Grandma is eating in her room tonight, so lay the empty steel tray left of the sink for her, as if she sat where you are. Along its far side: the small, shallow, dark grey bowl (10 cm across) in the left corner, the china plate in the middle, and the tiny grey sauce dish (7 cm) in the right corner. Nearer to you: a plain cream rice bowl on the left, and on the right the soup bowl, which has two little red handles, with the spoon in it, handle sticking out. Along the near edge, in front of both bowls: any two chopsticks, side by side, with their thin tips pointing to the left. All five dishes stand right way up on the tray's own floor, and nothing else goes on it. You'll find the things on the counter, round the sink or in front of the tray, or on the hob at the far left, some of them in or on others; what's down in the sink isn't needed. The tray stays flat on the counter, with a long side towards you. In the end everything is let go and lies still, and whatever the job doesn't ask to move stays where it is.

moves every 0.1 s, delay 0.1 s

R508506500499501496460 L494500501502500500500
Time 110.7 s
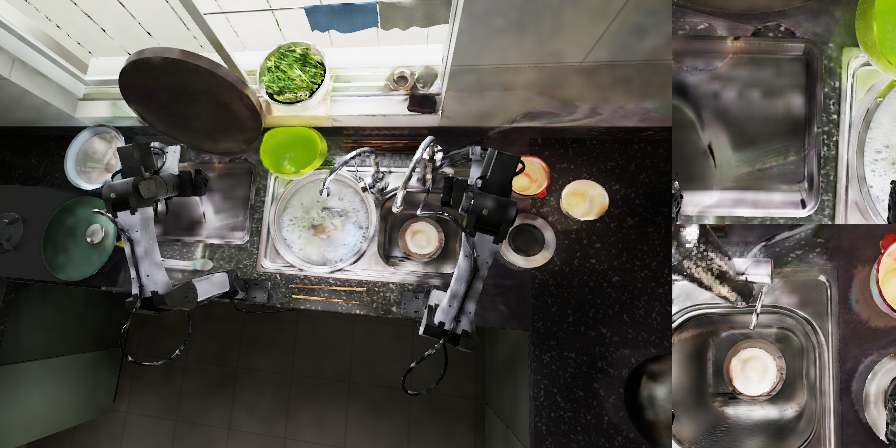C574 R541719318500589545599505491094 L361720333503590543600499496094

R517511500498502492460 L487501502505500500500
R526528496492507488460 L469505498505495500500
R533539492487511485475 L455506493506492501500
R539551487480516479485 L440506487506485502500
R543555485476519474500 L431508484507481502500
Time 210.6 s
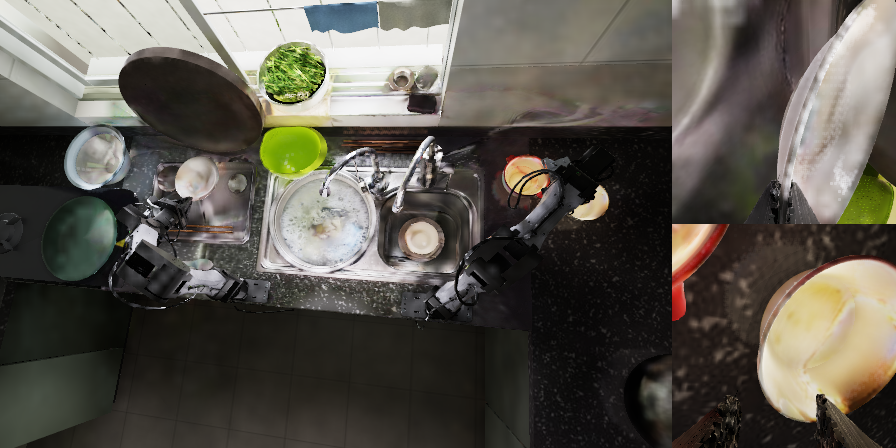C574 R612766319534594506591466521035 L331772337526561575514421559005

R492509497498499505500 L496496502
R492509497498499505500 L496496502
R492509497498499505500 L496496502
R492508497498499505500 L497496502
R493508497498499504500 L498497502
R494506497498499503500 L499498501
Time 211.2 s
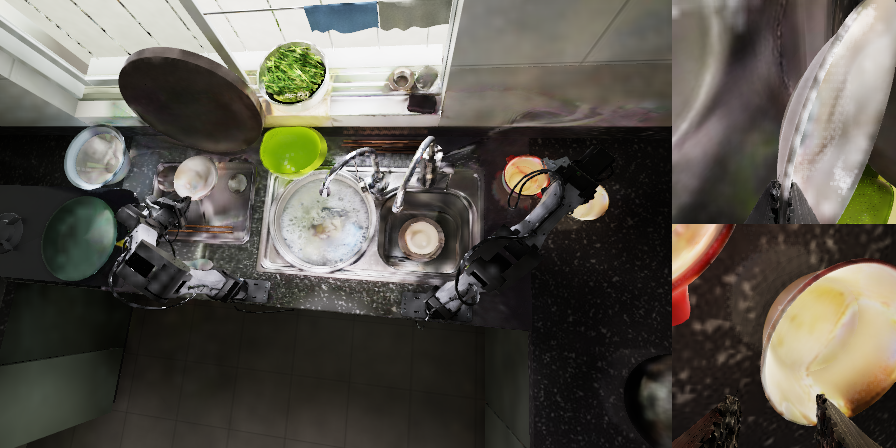C574 R612767320533594506592467522035 L331772337526561575515421559005

R495504498
R496504498
R496504498
R496504498
R496504498
R496504498
R496504498
R496504499
R497503499
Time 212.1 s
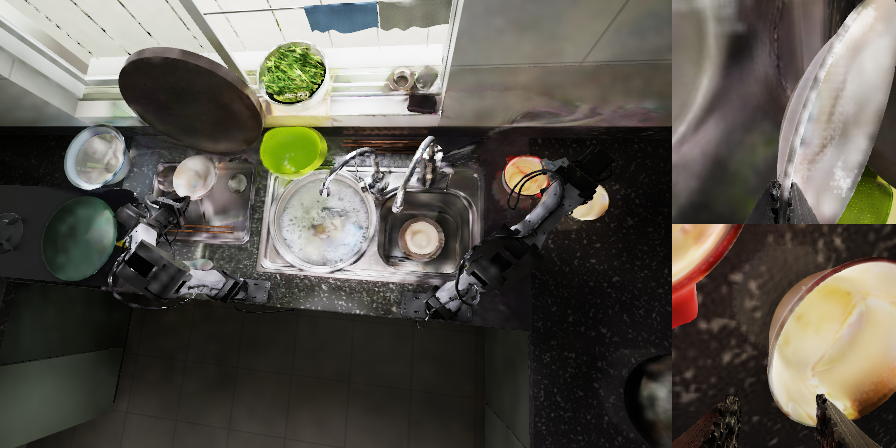C574 R611767319532595505592468522035 L330771338525560576516420558005

R498502499
R498501500
R499501500
R499502500
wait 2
R502508500500498500513 L500504500500500501496
R505514500499497500513 L500509500501500502496
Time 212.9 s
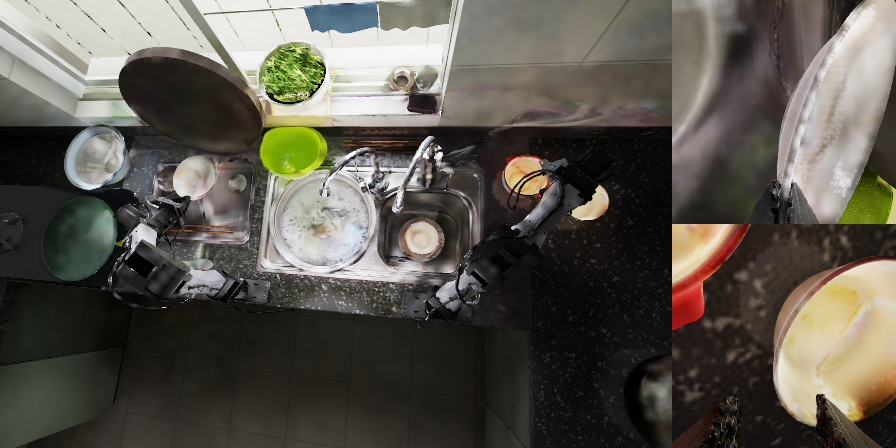C574 R611768319531595505592469522038 L330771338525560576516420558005

R507519499499497500507 L500515499501501502496
R512518500500497499500 L500521498502502503496
R513514503502497497500 L503526496
R514511506503497496500 L505527494
R513510508503497496500 L506524494
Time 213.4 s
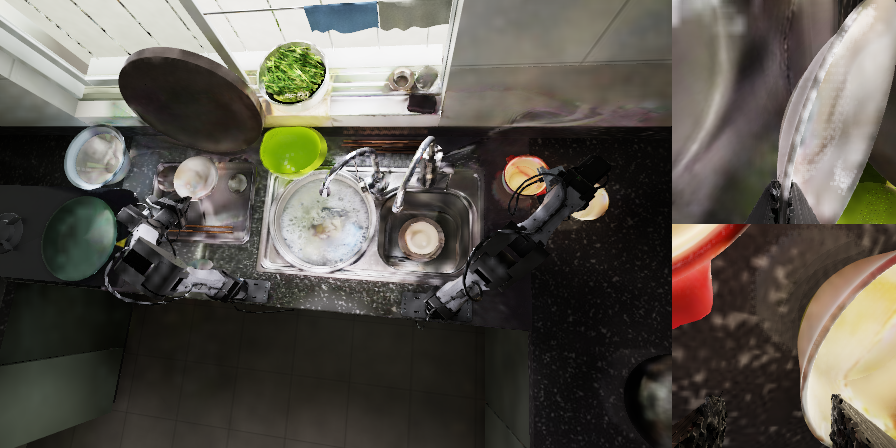C574 R611776316527596502594474523048 L329776338525560576518420557005

R512509509503497496500 L505520495500501500496
R511508508502498497500 L505518495
R510507507502498497500 L506516495
R511505507502498497500 L506515494499499498496
R510504506503498497500 L506514494498498497496
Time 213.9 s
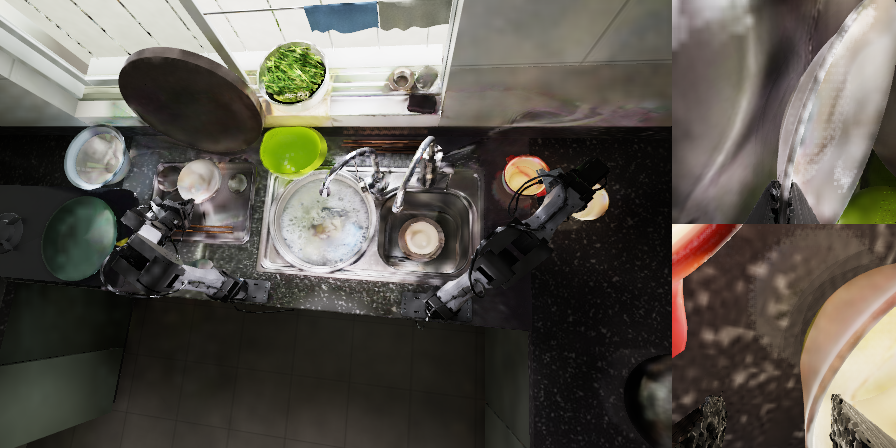C574 R612780316526596502593474524048 L329780338525560576519420557005

R510500506503500496500 L505512494498498497496
R509497506504501496500 L505511494498498497496
R508496506504501496500 L506511494498498497496
R507497506503501496500 L506511494498498497496
R507497505503501497500 L506511494498498497496
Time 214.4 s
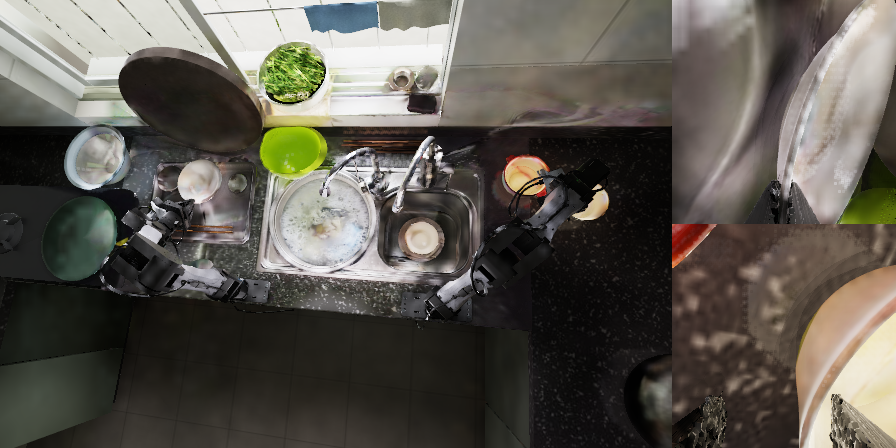C574 R613781317527596502593473524048 L329781338524560576519420557005

R507496506503501497500 L507511493498499497496
R507496506503501497500 L507511493498499497496
R507496506503501497500 L506509494498499497496
R507496506503501497500 L504507496
R507496506503501497500 L504506496
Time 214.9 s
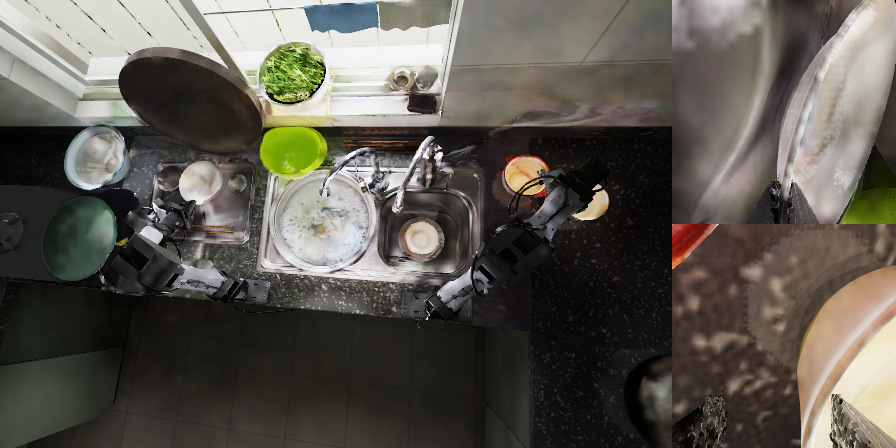C574 R613781317527596502593473524048 L329782337524560576518420558005

R507496505503500497500 L504506496
R506496505503500497500 L504506496
R504497503 L504506496
R503497502 L504506496
R502498501 L504505497
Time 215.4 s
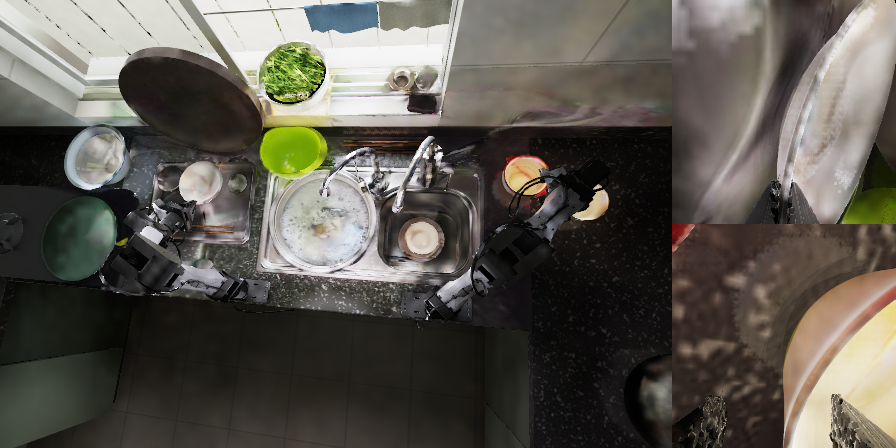C574 R614781318529596504593471523048 L330782337525561576517420558005

R501498501 L503504498
R501498500 L501502499
R501498500
hold
hold
R501498500
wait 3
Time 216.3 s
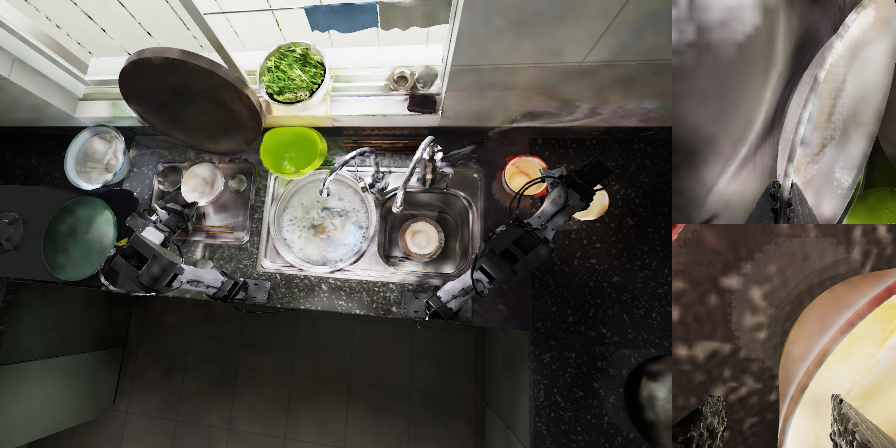C574 R615781318529595505593470522048 L330783336525561575516421559005

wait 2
R500498500
R500498501
R500498501
R500498500500500500460 L500500500500500500531
R500498500500500500460 L500500500500500500531
R500498500500500500472 L501500500500500500521
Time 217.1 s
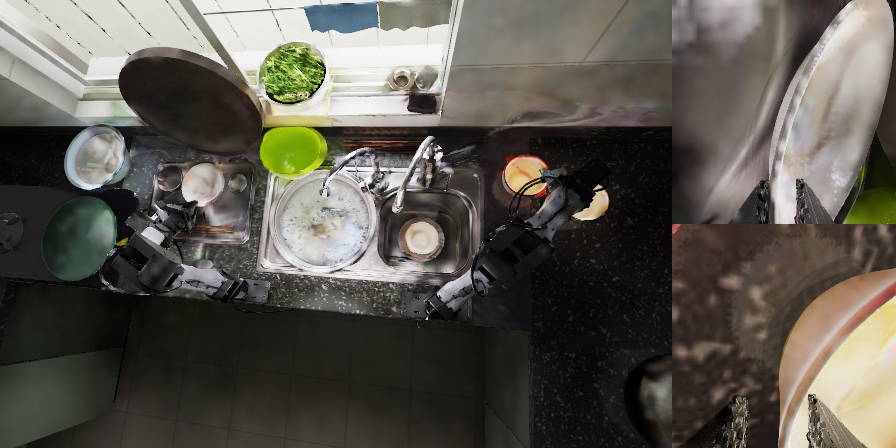C574 R615781318529595505593470522018 L330783336525561576516420558024

R499498500499500500493 L502501499
R498498499499500500494 L502501499
R498499499499500501494 L502501499
R498499499499500501494 L503501498
R498499499 L503501498
R498499499 L503502498
R498498499 L503501498
R498499499 L503501498
R499498499 L503502498
R499498499 L503502498
R499474499500500498494 L503502498
R499450498501500497494 L503502498
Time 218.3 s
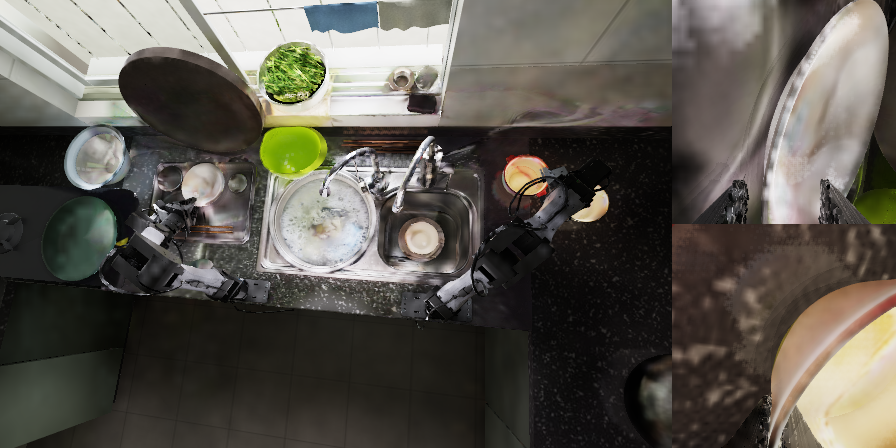C574 R615781318530595505593470522006 L330783337524560576517420558035

R493432497502496496494 L503502498
R489416497503492494494 L503502498
R466425488503486494494 L503507495495499498500
R444441479501482496494 L503512491492498498500
R427462469499479499494 L505503486491499498500
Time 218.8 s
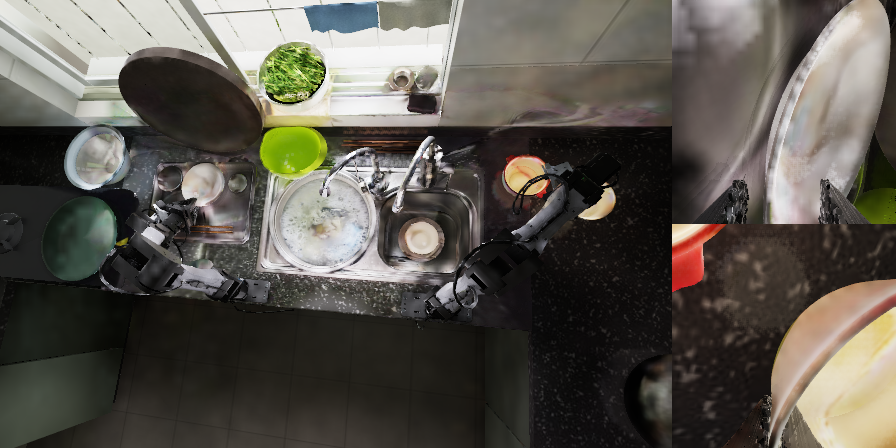C574 R609763315530595508591469526006 L330783336524560576516420558035

R419477469497476501494 L507494482491501497500
R420482472497474501494 L505483476493502498500
R423481474499473500494 L500472474496504501500
R423479477500470499494 L504464473498509505500
R422479477500468499494 L515462472498515505500
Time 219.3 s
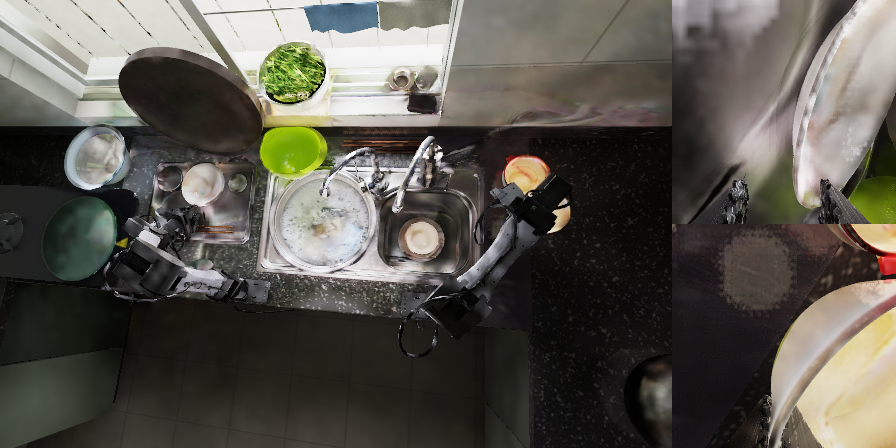C574 R575754302525596514579472554006 L330779328526565571513424564035

R422480480499465500494 L534467467494523507500
R422482481499464500494 L547471463490529508500
R423482484499462500494 L560470460489536510500
R424482485500460500494 L567468459490541511500
R430484486500461499494 L573465459492547513500
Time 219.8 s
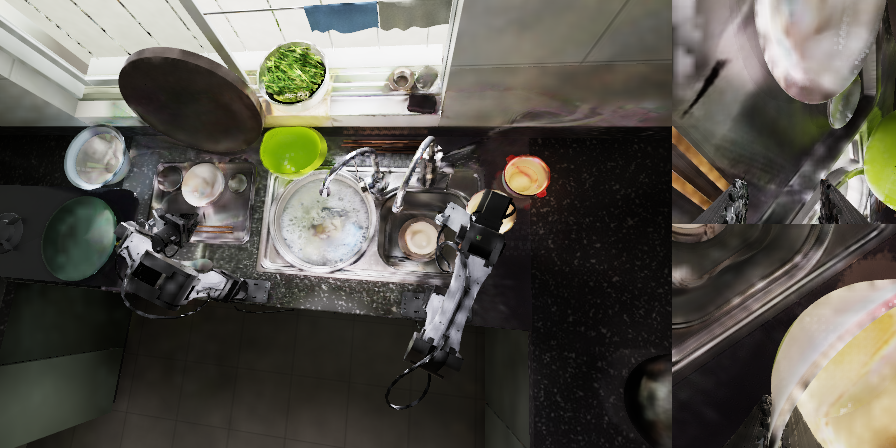C574 R547747298517595525549470582006 L341770318537571560537430561035

R435485486501462499494 L574465457493550513500
R441488486502465499494 L571465457494551515500
R446489487503467499494 L567465458495550515500
R446491492506467500494 L560467461497546516500
R444493497508466500494 L554469464498541516500
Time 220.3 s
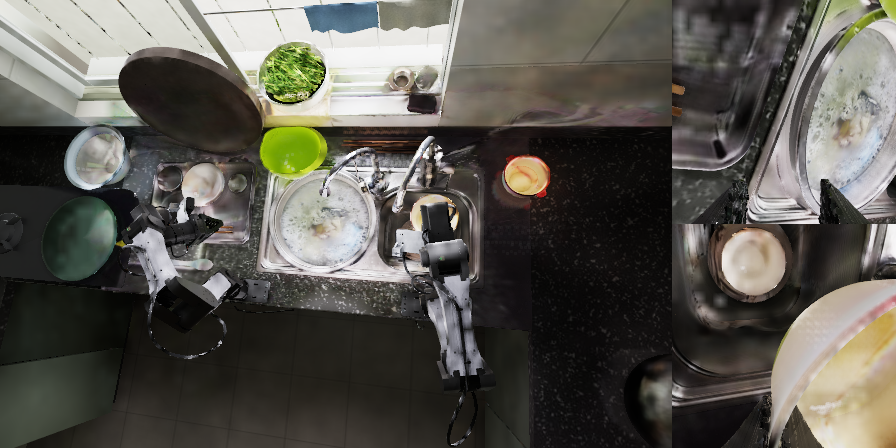C574 R519744294501596529498471596006 L366757308551581531578442524035

R438496497508462501494 L546473469499535515500
R431498499509458503494 L540475473500530514500
R425502496508457504494 L534476481503525514500
R420504492507455505494 L532476488507522513500
R411500489507454507494 L532475492510520512500
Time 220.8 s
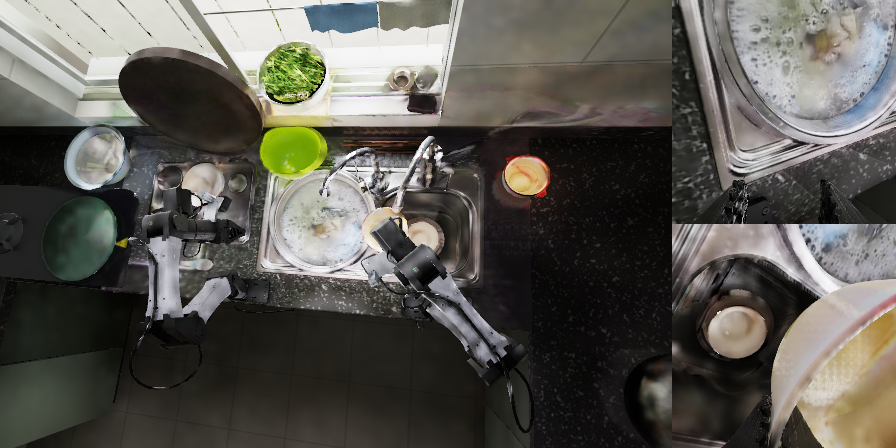C574 R493746288484595526447469579006 L387748301548587510586455477035

R406494487509454509494 L532475496511518510500
R407494488508458510494 L535474498513517509500
R408492488508462511494 L538473501514516507500
R419492496506473512494 L544476502514515505500
R429494500505481511494 L549477504514513503500
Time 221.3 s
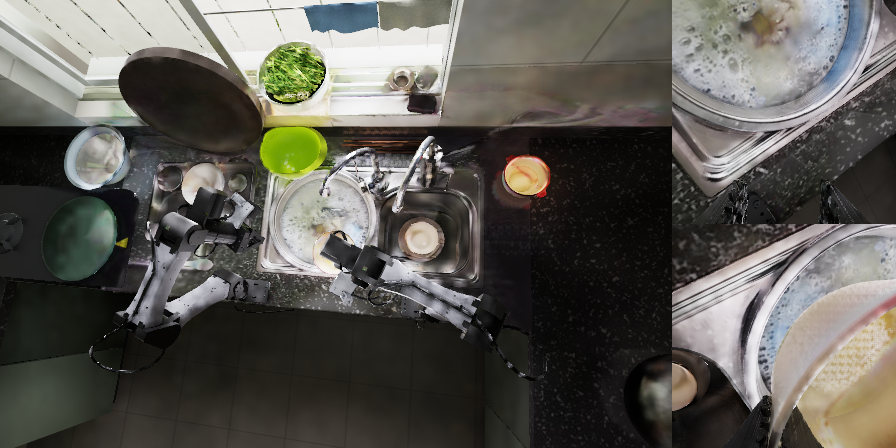C574 R464752280475596513413472540006 L404740296543590503575466444035

R446492504505489510494 L540499506511507502500
R457489505505493509494 L531517507508502501500
R477494500503495506494 L516523508506498502500
R492502498501496501494 L508522506505497503500
R495501497501496501494 L511505501502500498500
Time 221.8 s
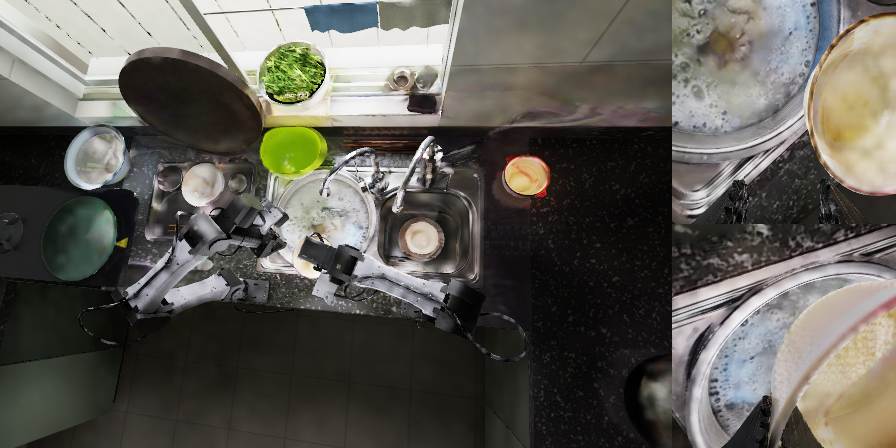C574 R452756280473596510409471531006 L417744294541591501568470433035

R495501497501496501494 L514495495499502493500
R495500498501496502494 L512492496499502493500
R494500498501496502494 L509493496499502495500
R494500498501496502494 L505495498501501497500
R493498498501497502494 L503496499
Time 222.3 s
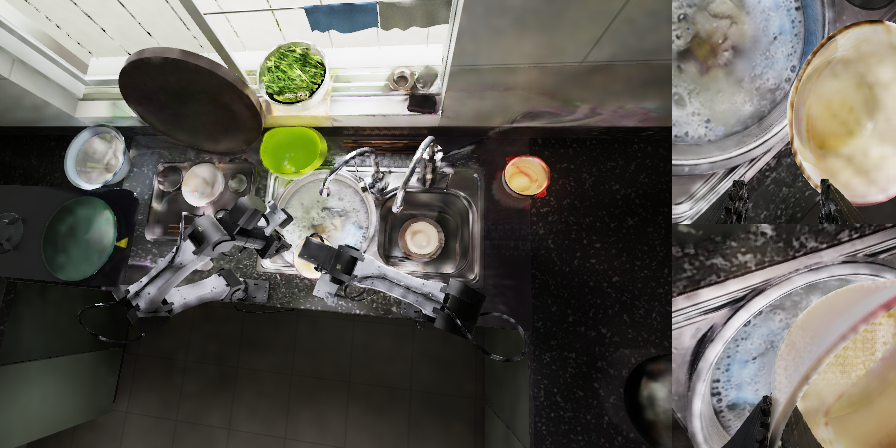C574 R452756280474596510409472531006 L420745293545589498566465433035

R493498498501497502494 L502496500
R494498498501497502494 L502496500
R493498498501497502494 L502497500
R493498498501497502494 L502497500
R493498498501497502494 L502497500
R493498498501497502494 L502497500
R493498498501497502494 L501497500
R494498499501497502494 L501497500
R494498500501498502494 L500497500
R495497501501498503494 L500497500
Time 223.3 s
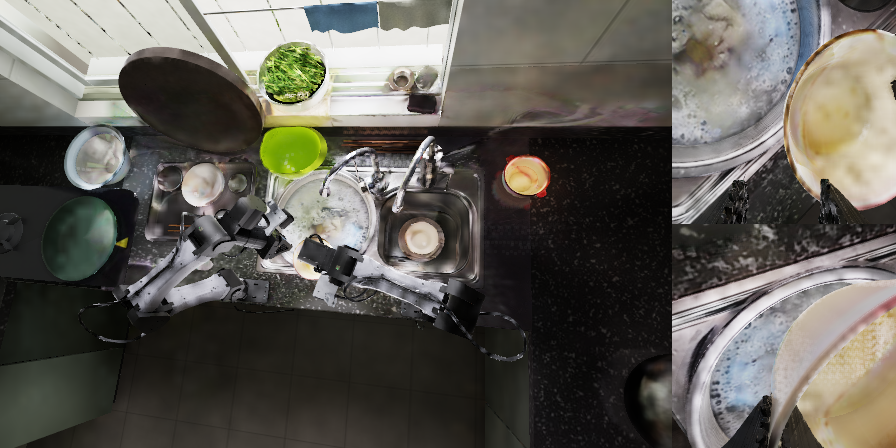C574 R452757280474596510409472530006 L421744292546589498565465433035

R495497501501499503494 L500497500
R495497501501499503494 L500497501
R495497501 L500497501
R495497501 L500497501
R495497501 L500497501
R495497501 L500497501
R496498500 L499497501
R497498500 L499497502
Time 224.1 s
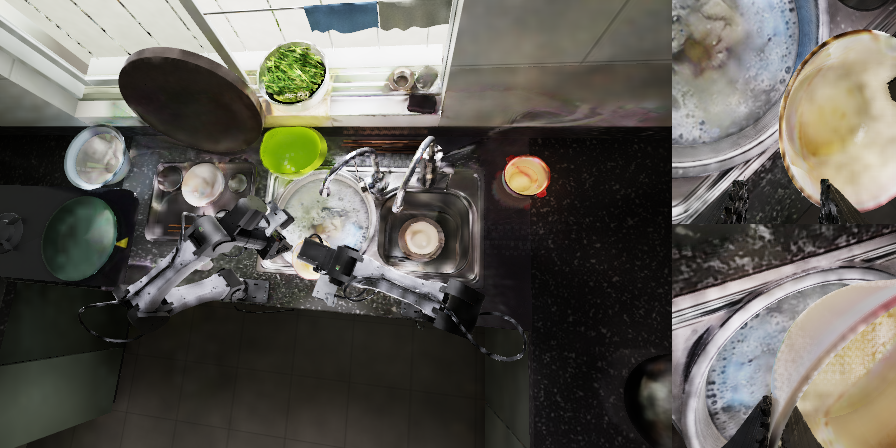C574 R451757280473596510409471529006 L421744292546589498565465433035

R498499500 L499498502
R500499499 L499498502
L499498502
L499498502
L505502505502500499507
L510506508502501497507
L513512509
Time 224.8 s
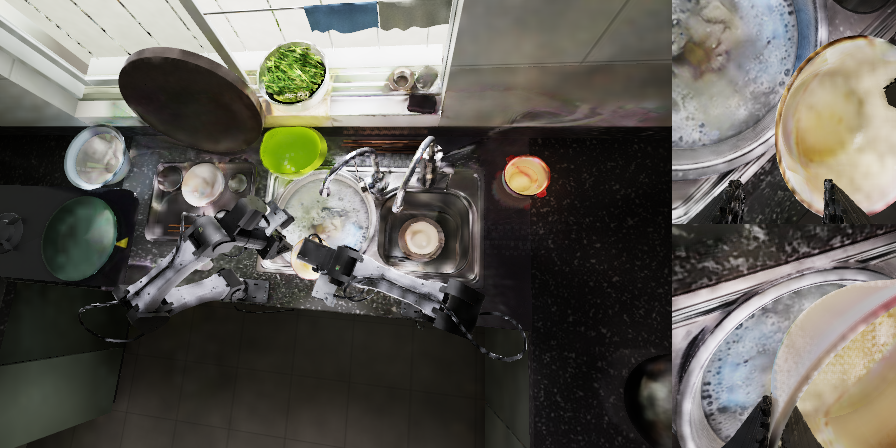C574 R450756280472595510409470528006 L422744293548588499564465432041

L514517508499501499500
L512519506499500500500
L511519505500500501500
L509518503
L508516504501499502500
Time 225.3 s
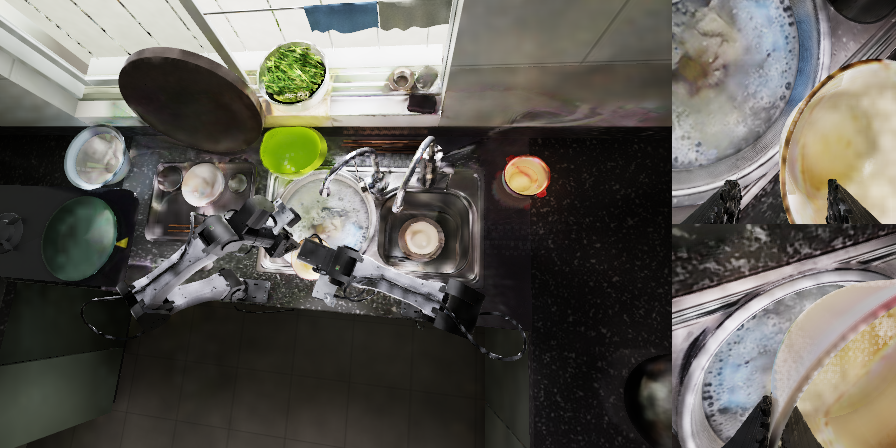C574 R450757280472596510409470528006 L425749294549587499564464432041

L506516505501498503500
L504516505501498503500
L503515505501498503500
L503514505500498503500
L503510500498500502500
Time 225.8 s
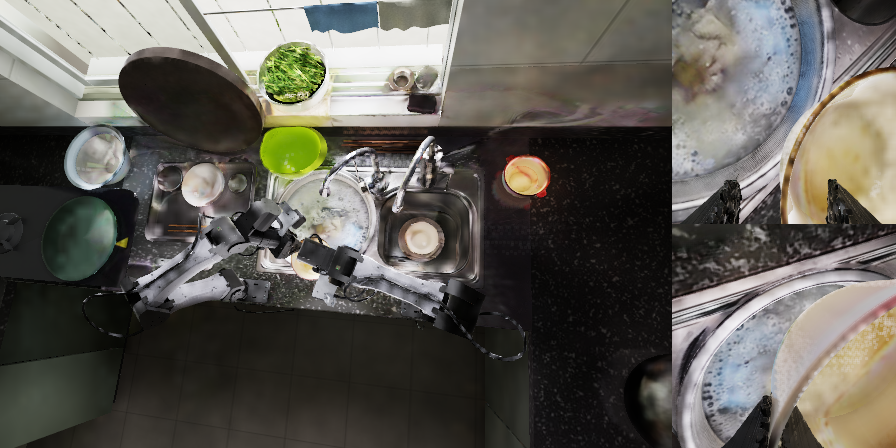C574 R450756280472595510409470528006 L427754294548588500564465432041

L503508496497501502500
L501507496497501502500
L501507496497501502500
L500507498497500502500
L500507498497500502500
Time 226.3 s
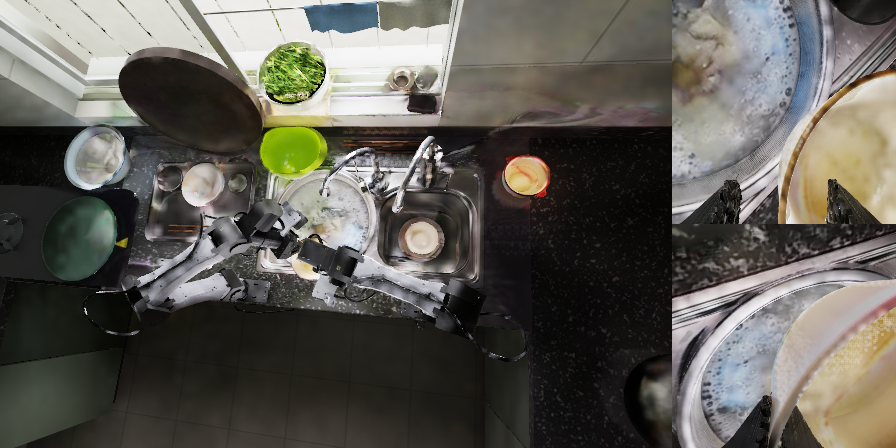C574 R450756280472595510409470528006 L428754294548588500564465432041

L500507498497500502500
L500507498497500502500
L500507498497500502500
L500506498
L500503498
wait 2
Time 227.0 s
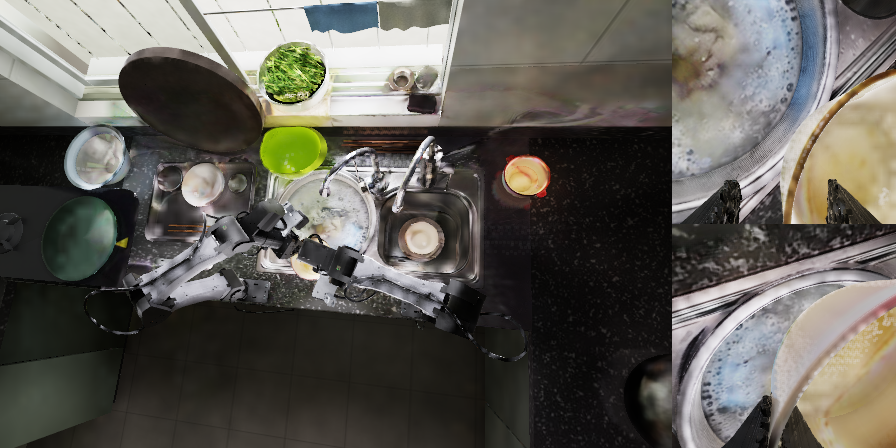C574 R450756280471595510409470528006 L428756294546589498565464433041

hold
L500500499500500500460
L500501499500500500460
L500501499500500500482
L499501500501501500495
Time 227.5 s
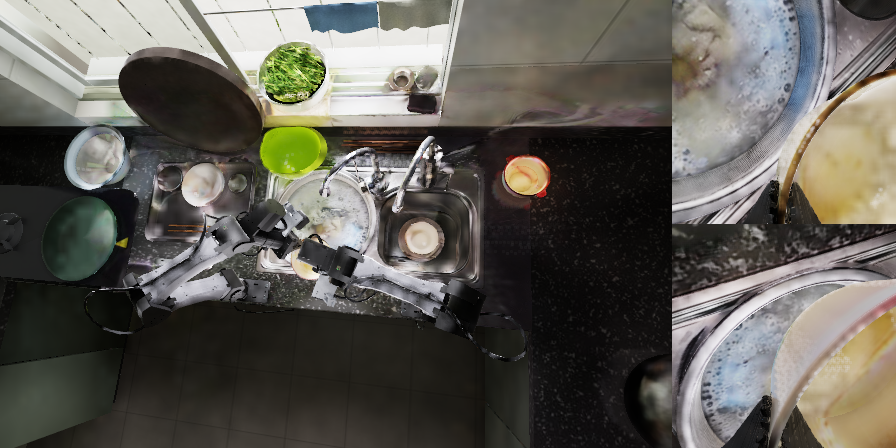C574 R450756280471595510409470529006 L428756294547588498565464433006

L499500500501502500495
L499500500501502500495
R503504499499499497530
R507507498498499495530
R515498495497500493522 L502496501501502498495
R523490493497501490500 L506491502502502496495
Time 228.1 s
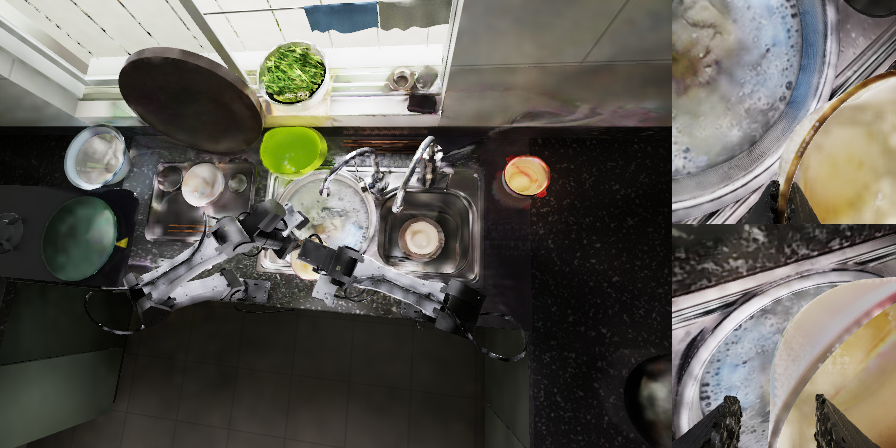C574 R450756280471595510409469528035 L428756293546589497565464433006

R532474497498507491500 L506491502502502496495
R540460502501513492500 L506492502501501496495
R562473510502523494500 L498480497500503496495
R582493518501533493500 L489468492499504496495
R588512529502542497500 L467474498499491500495
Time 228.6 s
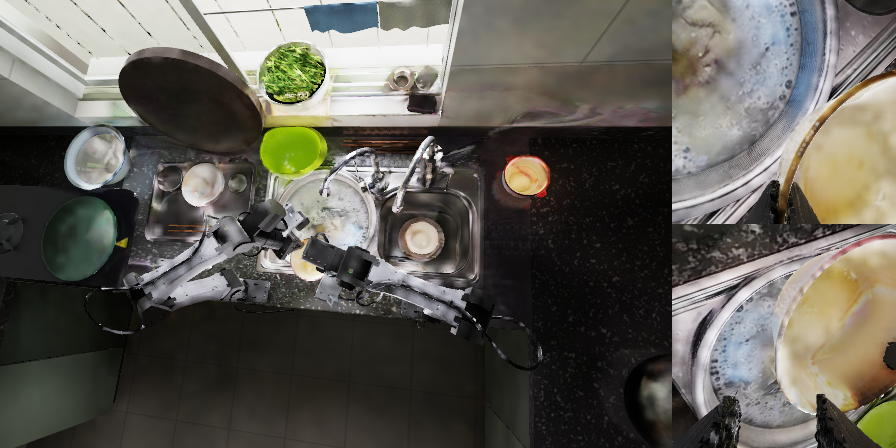C574 R458743280468593515413465535035 L427756293545589496565464433006

R582521533502545501500 L448481507500477503495
R577525531502547502500 L435489512501464503495
R573524531502549504500 L429499513500457503495
R566523528500548506500 L431505512499454504495
R560523524498546508500 L435505512499453503495
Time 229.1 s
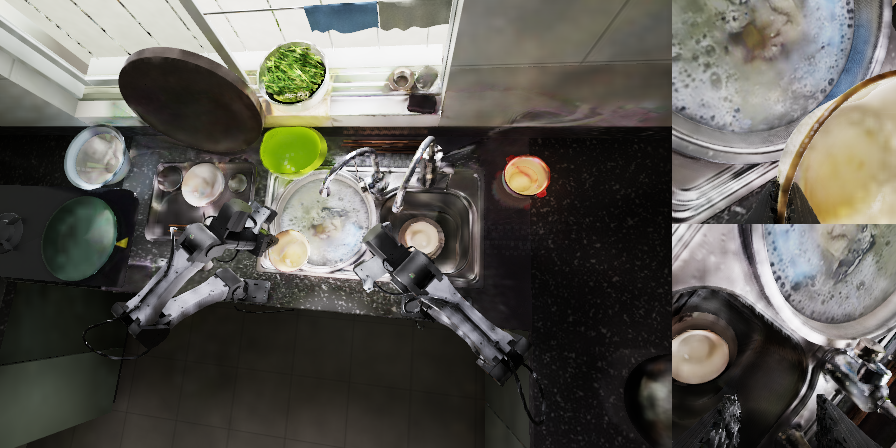C574 R490749291475590535448457574035 L408752296544589512584464459006

R554522521497543508500 L442503512500453502495
R551521519497540509500 L443503513500453502495
R549519520496540510500 L445502513501453502495
R549518522495540510500 L445501513501452502495
R553509529496543512500 L446496521506452501495
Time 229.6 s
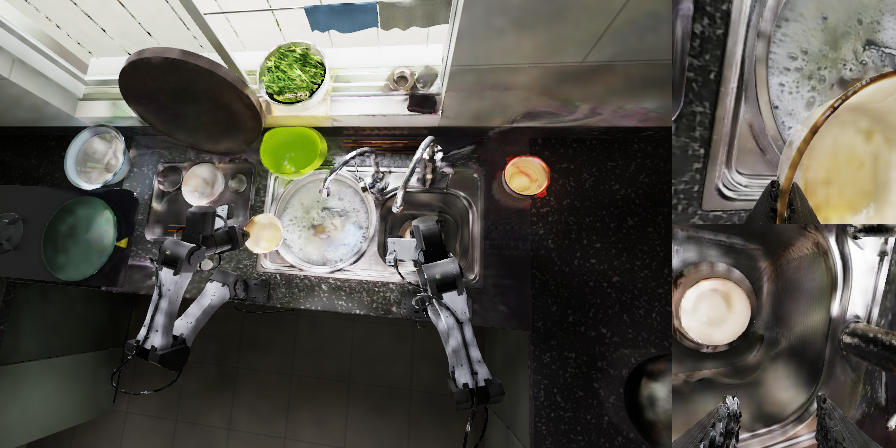C574 R515755299490588547501453588035 L387754301528590534593466515006

R558503536497546514500 L446489530512451500495
R564503540496550517500 L445490531512451501495
R566499543496552518500 L443490529511451502495
R567498545496552519500 L441489526510450502495
R567499544495551519500 L438488524509449503495
